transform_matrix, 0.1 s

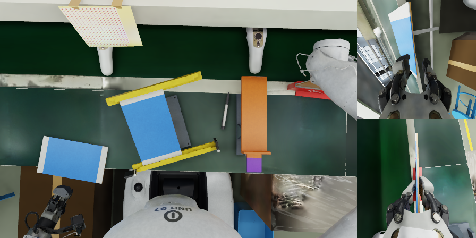R 430 -552 179, -9 -74 -67, -99 12 0, 6. L 55 406 32, 72 -24 -65, -63 16 -76, 30. Camera 298 -12 962, 3 1 -100, 0 -100 -1
right matrix: -0.081 -0.993 -0.087 0.430 -0.663 0.119 -0.739 -0.552 0.744 -0.002 -0.668 0.179; gripper: 0.006
left matrix: -0.285 -0.632 0.720 0.055 -0.958 0.159 -0.239 0.406 0.037 -0.758 -0.651 0.032; gripper: 0.030

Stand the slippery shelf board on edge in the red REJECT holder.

right matrix: -0.069 -0.994 -0.085 0.431 -0.638 0.110 -0.762 -0.547 0.767 0.002 -0.642 0.173; gripper: 0.000
left matrix: -0.285 -0.633 0.720 0.055 -0.958 0.159 -0.239 0.406 0.036 -0.758 -0.651 0.032
